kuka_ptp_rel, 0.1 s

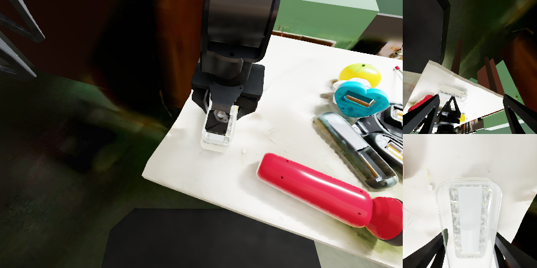R joints -100 13 101 -102 -54 74 45, 429 -13 54, 0 0 -100, 23 97 0, 54. L joints 124 -71 -114 115 -75 30 75, 435 261 175, 9 -30 -95, 95 30 0, 84. Torso joints 280. Base. Camera 218 26 326, 51 0 -86, 0 -100 0

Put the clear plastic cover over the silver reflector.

R: GRIP(51.1)
L: GRIP(85.0)
